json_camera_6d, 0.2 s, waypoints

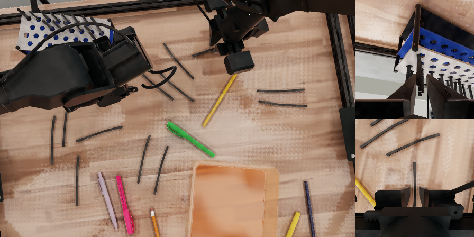R 89 -175 707, -32 22 92, -30 -95 12, 16. L -171 -147 593, -18 -53 83, -94 35 2, 11. Camera 699, 0 -12 -99
{"right": {"position": [0.089, -0.175, 0.707], "rotation": [-0.899, 0.239, -0.368, -0.302, -0.946, 0.121], "gripper": 0.016}, "left": {"position": [-0.171, -0.147, 0.593], "rotation": [0.300, 0.774, 0.557, -0.938, 0.347, 0.022], "gripper": 0.011}}

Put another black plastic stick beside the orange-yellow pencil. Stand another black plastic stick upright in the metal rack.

{"right": {"position": [0.107, -0.168, 0.686], "rotation": [-0.905, 0.220, -0.363, -0.281, -0.951, 0.125], "gripper": 0.016}, "left": {"position": [-0.162, -0.148, 0.569], "rotation": [0.382, 0.754, 0.534, -0.915, 0.391, 0.103], "gripper": 0.018}}
